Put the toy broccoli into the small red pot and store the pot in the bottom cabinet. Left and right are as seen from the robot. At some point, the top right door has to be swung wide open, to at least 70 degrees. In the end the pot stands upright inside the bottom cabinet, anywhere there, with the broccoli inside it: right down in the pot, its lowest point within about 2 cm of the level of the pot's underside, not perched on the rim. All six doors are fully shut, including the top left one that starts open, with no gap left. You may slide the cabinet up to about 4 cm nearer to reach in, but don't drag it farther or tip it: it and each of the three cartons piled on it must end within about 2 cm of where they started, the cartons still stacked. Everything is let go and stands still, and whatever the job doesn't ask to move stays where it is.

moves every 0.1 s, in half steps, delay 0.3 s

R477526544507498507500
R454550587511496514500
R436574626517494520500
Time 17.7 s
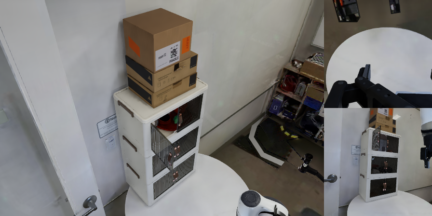C540 R600803386515598512419519444089e692707324

R432588648517494520500
R427594655517492520500
R423594654517492520500
R419594653517490520500
R415592650516492522500
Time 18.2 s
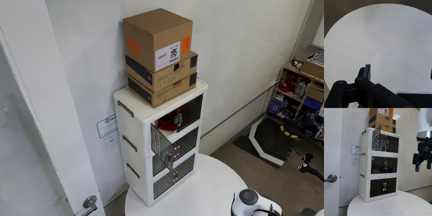C540 R591811402503598522418515445089e684704330

R420578627513494519500
R424564605509496516500
R429552590507496514500
R432542584509498514500
R437538583509498516500
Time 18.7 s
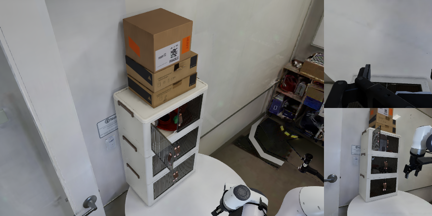C540 R580827428490594533420512442089e665701351

R441540584509498516500
R444542587509498516500
R444544587509498516500
R444544587509498516500
R440544586509498514500
